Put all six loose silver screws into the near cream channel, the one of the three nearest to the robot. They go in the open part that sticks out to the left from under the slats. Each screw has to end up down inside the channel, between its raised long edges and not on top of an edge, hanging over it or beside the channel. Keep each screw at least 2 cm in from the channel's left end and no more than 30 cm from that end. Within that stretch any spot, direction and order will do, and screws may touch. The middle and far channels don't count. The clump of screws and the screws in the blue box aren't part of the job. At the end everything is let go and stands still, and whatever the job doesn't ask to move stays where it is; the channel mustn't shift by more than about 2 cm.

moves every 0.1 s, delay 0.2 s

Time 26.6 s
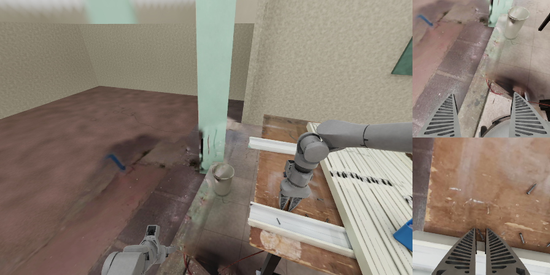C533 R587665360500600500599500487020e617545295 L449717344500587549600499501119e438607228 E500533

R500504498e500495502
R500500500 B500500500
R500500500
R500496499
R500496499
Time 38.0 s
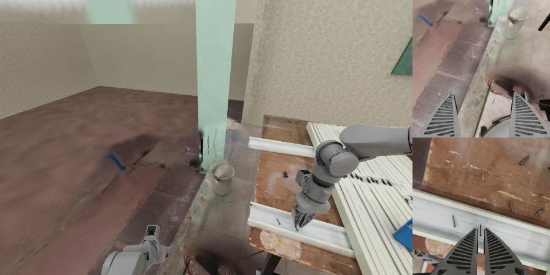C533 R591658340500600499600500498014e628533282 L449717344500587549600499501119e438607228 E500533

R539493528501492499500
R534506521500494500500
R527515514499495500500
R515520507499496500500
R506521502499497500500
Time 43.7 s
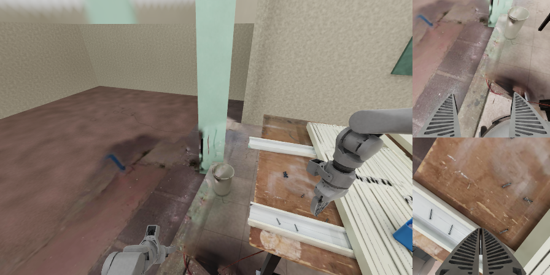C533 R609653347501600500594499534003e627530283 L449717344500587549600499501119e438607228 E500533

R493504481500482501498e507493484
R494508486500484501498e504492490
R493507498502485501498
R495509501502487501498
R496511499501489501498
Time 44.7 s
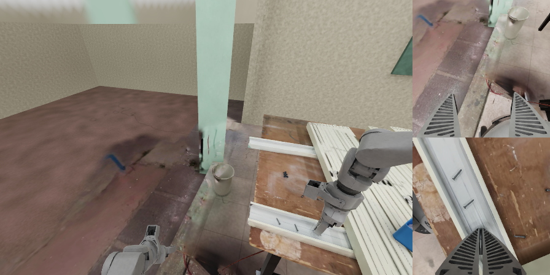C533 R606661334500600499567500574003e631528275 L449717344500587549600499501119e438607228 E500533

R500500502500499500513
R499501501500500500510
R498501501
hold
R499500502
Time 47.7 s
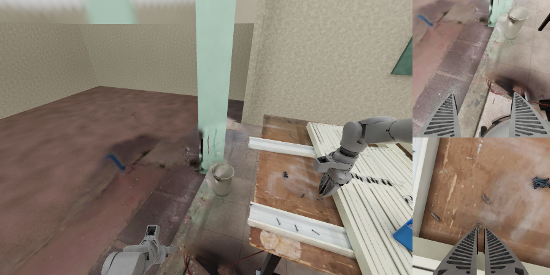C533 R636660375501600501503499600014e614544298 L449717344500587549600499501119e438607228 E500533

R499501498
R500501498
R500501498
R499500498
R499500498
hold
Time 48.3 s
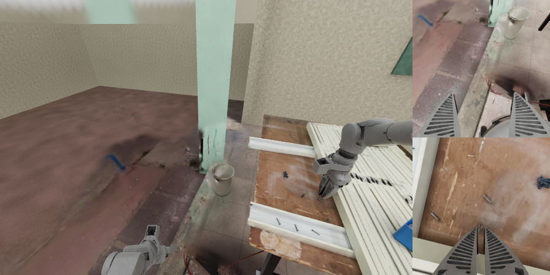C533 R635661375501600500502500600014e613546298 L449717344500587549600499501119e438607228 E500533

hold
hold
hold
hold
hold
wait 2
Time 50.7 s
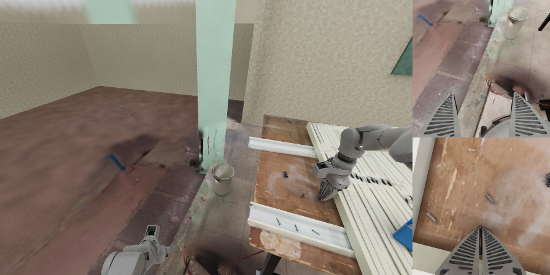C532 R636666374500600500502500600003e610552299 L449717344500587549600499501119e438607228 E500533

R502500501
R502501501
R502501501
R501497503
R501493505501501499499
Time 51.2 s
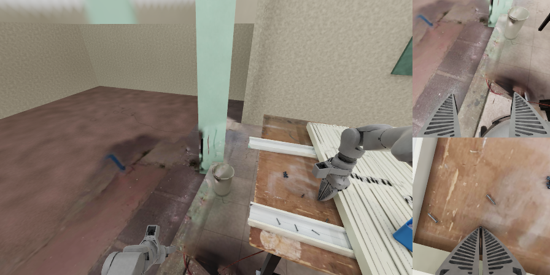C532 R636666373500600500502500600003e611550299 L449717344500587549600499501119e438607228 E500533

R501481504
R501469504
R501467506
R501472506
R501485504
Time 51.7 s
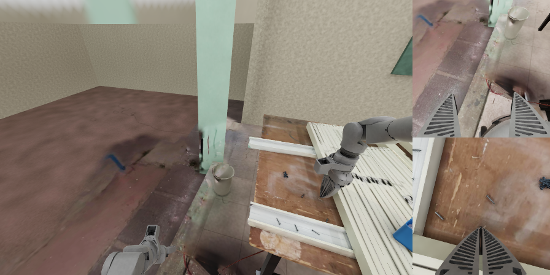C533 R635658373500600499502501600003e614541299 L449717344500587549600499501119e438607228 E500533

R502494503
R502500500
R502501500
hold
R502501500
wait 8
R496499496
R492498492499499500498
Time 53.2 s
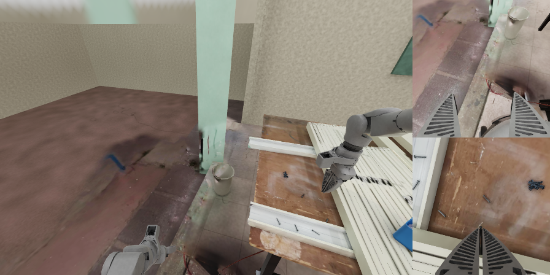C533 R636653375500600501503499600003e616535298 L449717344500587549600499501119e438607228 E500533

R480495485500496500498
R471496477501493500498
R459493471501491501499e521473472
R456492469501491501499e521483468
R456495467501492502498
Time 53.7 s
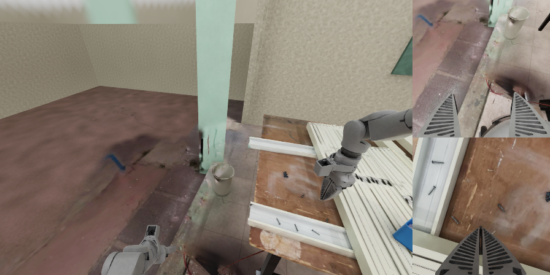C533 R628654364502600499495502600003e621525292 L449717344500587549600499501119e438607228 E500533

R459496468501491502498
R462495472502492501498e513500474
R464495475502493501498e512508474
R468499476500494502498
R472501478500494501498
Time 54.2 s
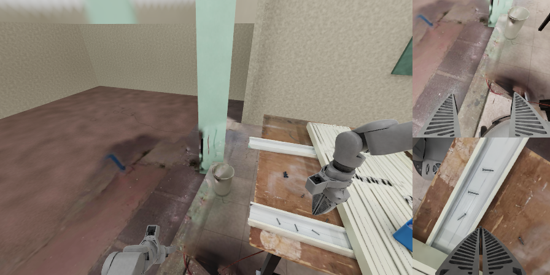C533 R609653346502600500479501598003e629520280 L449717344500587549600499501119e438607228 E500533

R482508484500495500499e504511491
R486514491501496500498e503516494
R493519490499497501498
R496517494
R498511500
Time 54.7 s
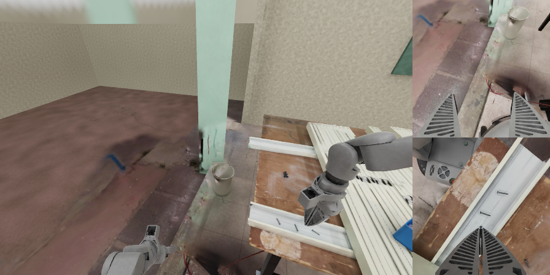C533 R599657338501600500470500596003e631524274 L449717344500587549600499501119e438607228 E500533

R498507500500498500498
R498503501500498500514
R498500502500499500513e501505499
R498499502500500500510e501505498
R499501498
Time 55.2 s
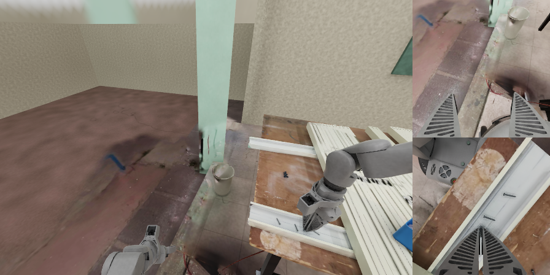C533 R599661337501600500468500595009e631526275 L449717344500587549600499501119e438607228 E500533

hold
hold
hold
hold
hold
hold
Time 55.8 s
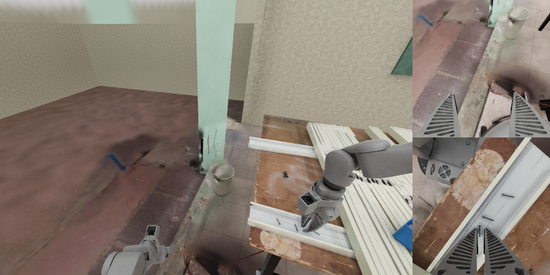C533 R598661337501600500468500595014e631527275 L449717344500587549600499501119e438607228 E500533

R500494500500499500500
R500489500
R510480505500494501500
R520474509500490501500
R535480517501489500505
R545491521501488500505e501505497
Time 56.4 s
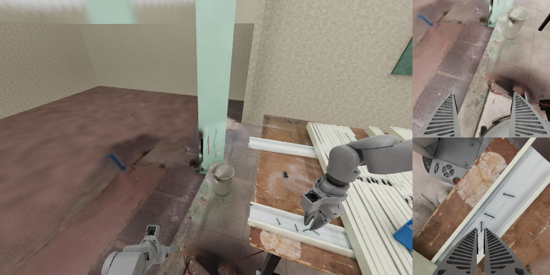C533 R601656337501600499463501593014e631527273 L449717344500587549600499501119e438607228 E500533

R546499517500488500505e499507503
R542504511499489500500
R531511509499491500500
R523517508500492500500
R513521502499493500500
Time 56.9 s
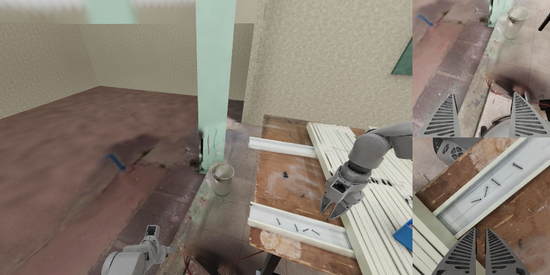C533 R621653346501600500446500584019e631528273 L449717344500587549600499501119e438607228 E500533

R505520499499494500500
R500515499500496500500
R499510499500497500500
R499504501
hold
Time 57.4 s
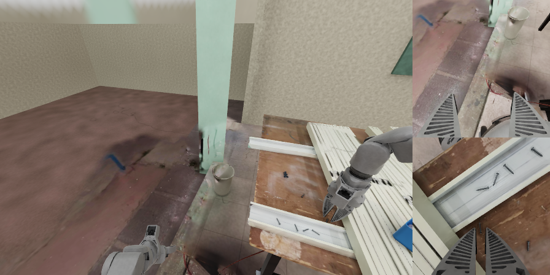C533 R627661348501600500438500579019e629530278 L449717344500587549600499501119e438607228 E500533

R498500501
R498500501
R498500501
R498500501
R498500501
R499500502
hold
R498500501
R498500501
R498499501
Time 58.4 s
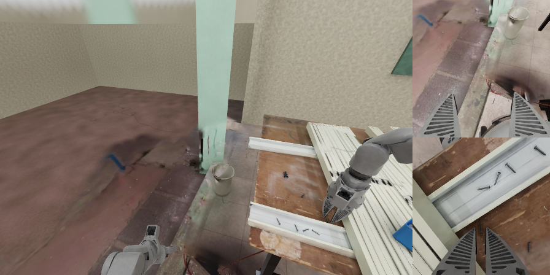C533 R627661348501600500438501578019e629530279 L449717344500587549600499501119e438607228 E500533

R499499502
hold
R499504502
R498508502500498501500
R498509501
R499508500
R499506501
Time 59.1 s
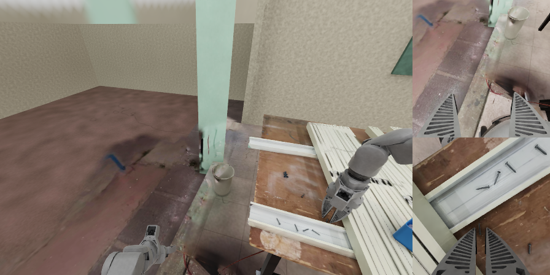C533 R627663348501600500437500578019e629531280 L449717344500587549600499501119e438607228 E500533

R498505501
R498503501
R498503501
R498502501500499500494
R498501501500499500494
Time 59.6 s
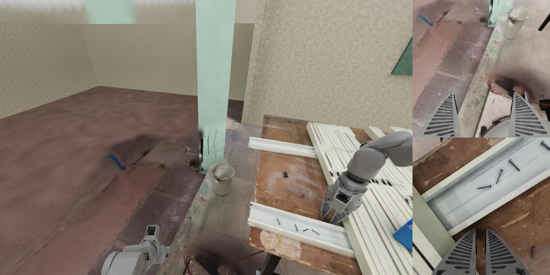C533 R627665348501600500437500577019e628532281 L449717344500587549600499501119e438607228 E500533

R499501502501499500494
R499501502
R499502501
R499502501
R499502501500500501490
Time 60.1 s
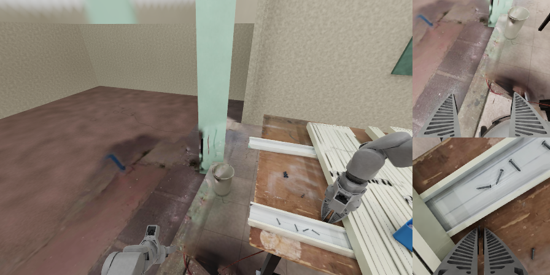C533 R627666348501600500436500577011e628532281 L449717344500587549600499501119e438607228 E500533

R499502501500500501490
hold
hold
hold
R499496499
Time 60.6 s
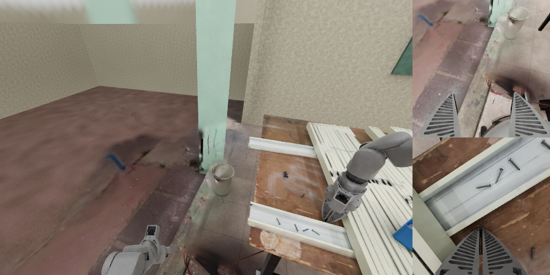C533 R627666348500600500436500577003e628532281 L449717344500587549600499501119e438607228 E500533

R499492499
R499479500
R500469500
R499469502
R499475503
R499486502
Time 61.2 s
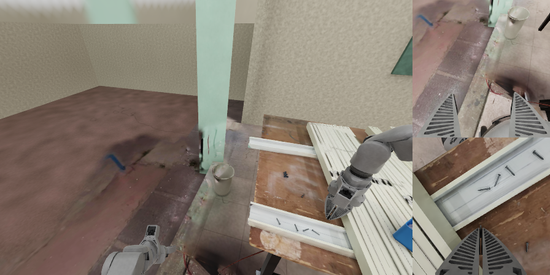C533 R627658348500600500436500577003e629530278 L449717344500587549600499501119e438607228 E500533

R498495501
R498499498
R499500498
hold
hold
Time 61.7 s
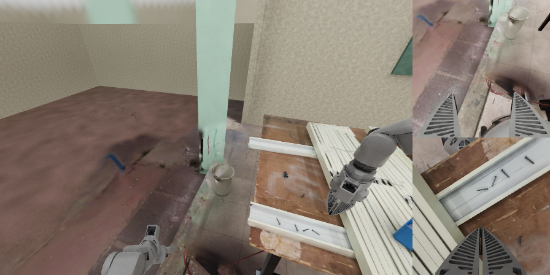C533 R627653349500600501436500577003e630528277 L449717344500587549600499501119e438607228 E500533

hold
hold
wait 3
R493498500
R487497499
R472497497
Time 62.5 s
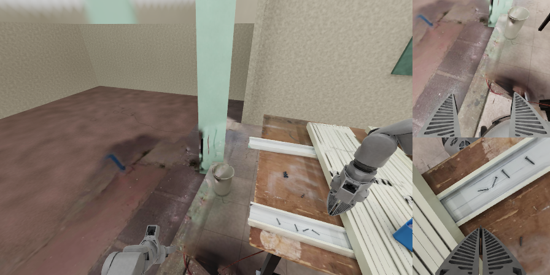C533 R626653348500600500436500577003e630528276 L449717344500587549600499501119e438607228 E500533

R459499495
R450499494
R447499493
R449500494
R453499496
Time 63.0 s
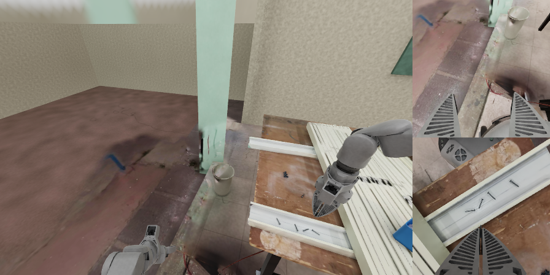C533 R608652346500600500436500577003e630526276 L449717344500587549600499501119e438607228 E500533

R459501495
R464504494
R472511495e494508513
R479518497e494512513
R490522495
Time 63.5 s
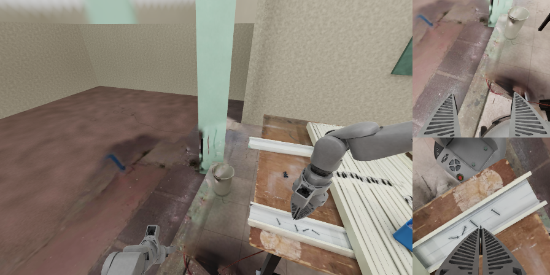C533 R587653344500600501436499577003e628524281 L449717344500587549600499501119e438607228 E500533

R496519497
R499513500
R499508501
R499504502500500499514
R500502503500500499512
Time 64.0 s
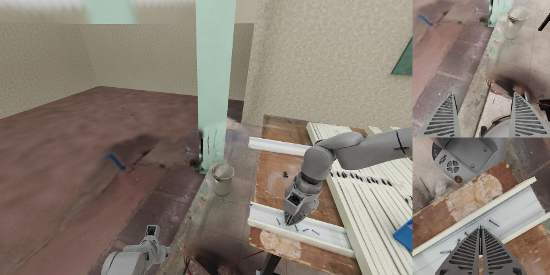C533 R583660342500600500436500577003e626528285 L449717344500587549600499501119e438607228 E500533

R499501502500500500510
hold
hold
hold
hold
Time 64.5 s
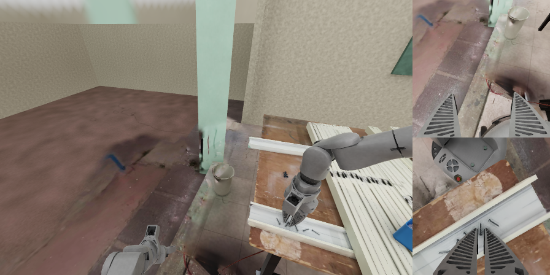C533 R583661343500600500436500577013e626528286 L449717344500587549600499501119e438607228 E500533

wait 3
R501493500
R501486500
R512478513
R523475523
R535483537
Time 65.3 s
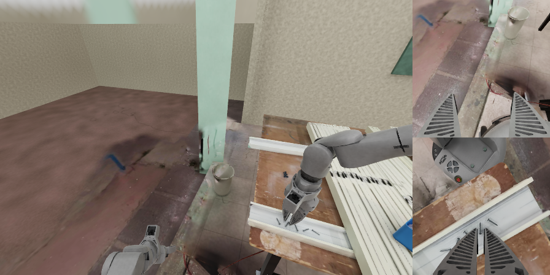C533 R583658343500600499436500577013e626527285 L449717344500587549600499501119e438607228 E500533

R540493545
R544501543
R543503542
R540503539
R536504535e476529526
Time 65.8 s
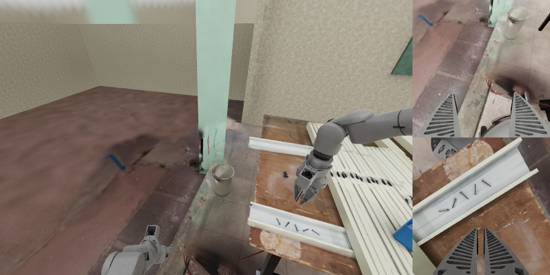C533 R602651363500600500436499577013e622529291 L449717344500587549600499501119e438607228 E500533

R529511528e473536525
R526520518
R514525509
R506528502
R500524497e481528504
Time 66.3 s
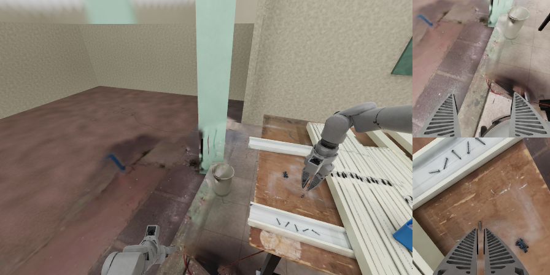C533 R617654379499600501437499577013e609543303 L449717344500587549600499501119e438607228 E500533

R498515497
R500508498
R501504500
hold
hold
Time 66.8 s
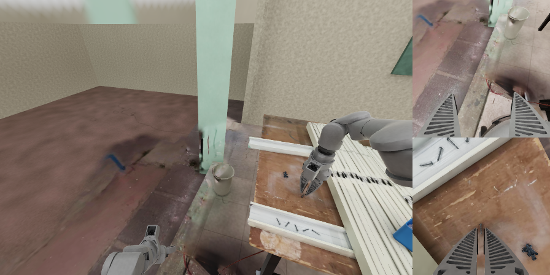C533 R618661379500600501437499577013e601555305 L449717344500587549600499501119e438607228 E500533

hold
hold
hold
hold
hold
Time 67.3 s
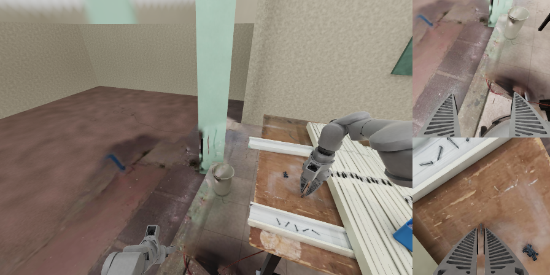C533 R618661379501600501436500577013e600556305 L449717344500587549600499501119e438607228 E500533

R500504501500498500500
R500508501500497500500
R500509500
R500509500499498501500
R500507500
R500505499
R501504499
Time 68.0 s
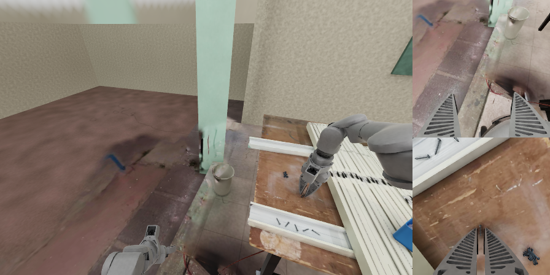C533 R618664380501600503434499575013e600557305 L449717344500587549600499501119e438607228 E500533

R502504499
R502503499500501499500
R503502499
R502501499
hold
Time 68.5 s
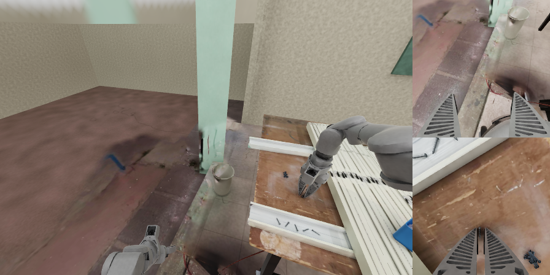C533 R617666379501600503433499575013e599558305 L449717344500587549600499501119e438607228 E500533

hold
R502501498
R502501498
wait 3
R500501499500500498500
R500501500501500497500
R499502500
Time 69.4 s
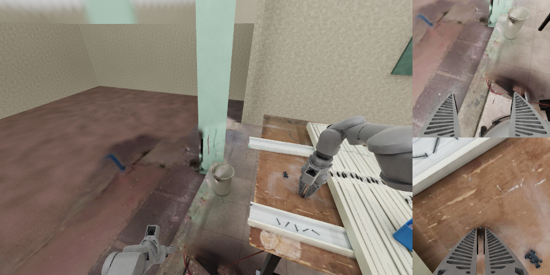C533 R618666379502600502434499575013e598559305 L449717344500587549600499501119e438607228 E500533

R497503499e473521503
R495505498500499500487
R497502500500499500487
R498501500
R498501500
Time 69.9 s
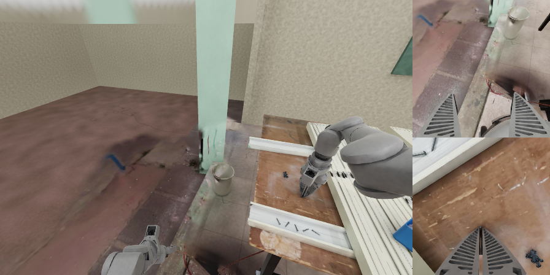C533 R618666379504600504434500575003e590565307 L449717344500587549600499501119e439607228 E500533

R498502500
R498497500
R498492500
R499479500499500502499
R498469501498500504499
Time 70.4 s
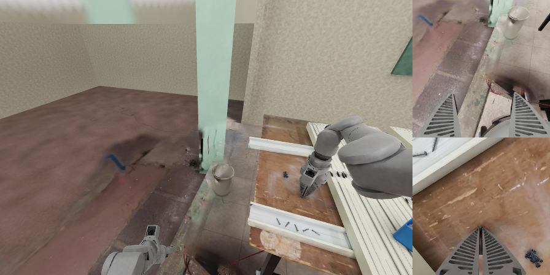C533 R618665379505600503434501575003e590564307 L449717344500587549600499501119e439607228 E500533

R500468504499501503499
R501473505499501503499
R499485503e515485500
R502491504
R502497502
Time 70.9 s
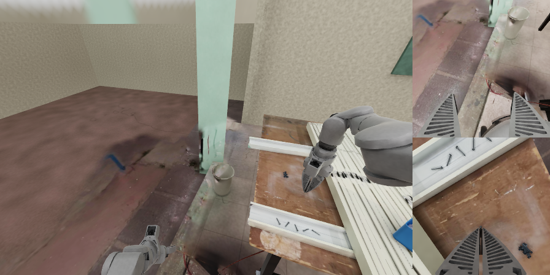C533 R617655378501600499434501575003e593558308 L449717344500587549600499501119e439607228 E500533

R501498502
R501497502
R502497502
R500498502
R499499502
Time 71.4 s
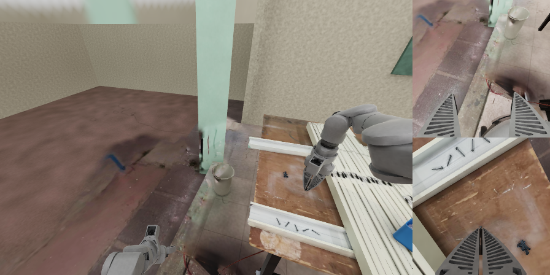C533 R618654379500600500434500575003e595556308 L449717344500587549600499501119e439607228 E500533

R499499502
R501498502
R502497502
R501497502
R499498502
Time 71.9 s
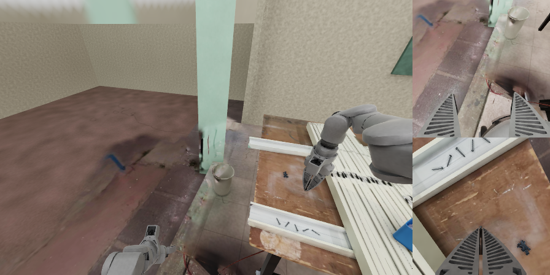C533 R618654379500600500434500575003e595556308 L449717344500587549600499501119e439607228 E500533

R499499502
R499499502
R501498502
R501497502
R501497502
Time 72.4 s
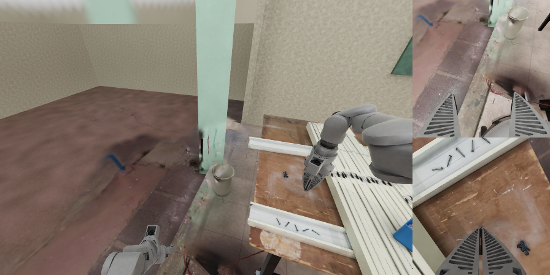C533 R617654379500600499434500575003e595556308 L449717344500587549600499501119e439607228 E500533

hold
hold
hold
hold
hold
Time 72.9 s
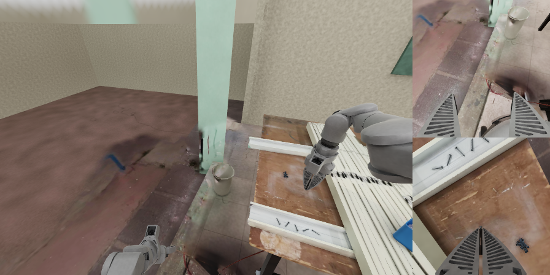C533 R618653379500600500434500575003e594557309 L449717344500587549600499501119e439607228 E500533

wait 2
R495500497
R489498493
R470500485
R459502480494498503499
R471503487495498503499
R490501498
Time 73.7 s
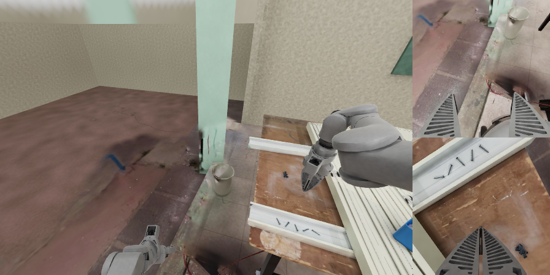C533 R609652373499600496434502575003e582562311 L449717344500587549600499501119e439607228 E500533

R498501501
R499500501
R499500501
R499500502
R499500502
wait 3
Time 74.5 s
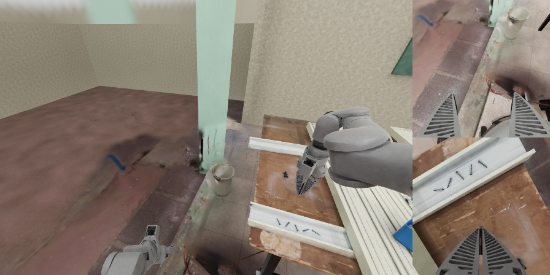C533 R607653372498600494433503574003e578563311 L449717344500587549600499501119e439607228 E500533

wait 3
Re499501500
R500500502e501500500
R501501504e504498500
R502500506e507496501
R503500507500501499499e509495500
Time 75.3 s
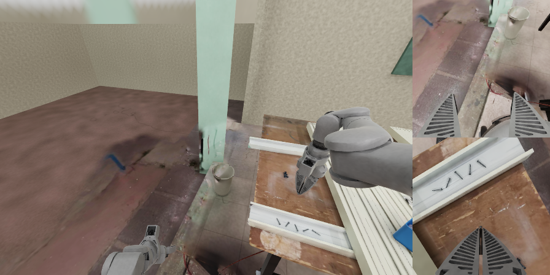C533 R606653373497600495433502574003e580562311 L449717344500587549600499501119e439607228 E500533

R502500509e512494500
R502500508499501498499e515492500
R503500508e518490499
R502500508499501498499e520488499
R503499507e521487498
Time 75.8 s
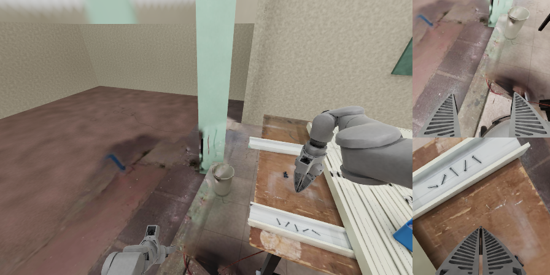C533 R606654376498600494434503575003e585560311 L449717344500587549600499501119e439607228 E500533

R500498506499501499499e521487497
R497497505500502499499e521486496
R495496505e520487495
R492494505501501499499e521487494
R492494500e525490490
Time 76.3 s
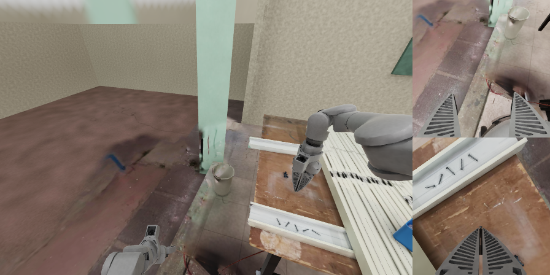C533 R605654378500600492436506576003e596554309 L449717344500587549600499501119e438607228 E500533

R491492497501501499499e524495487
R496497487499502498499e525494485
R492497486500502498499e523490486
R489493488e522488486
R487490487e520488486
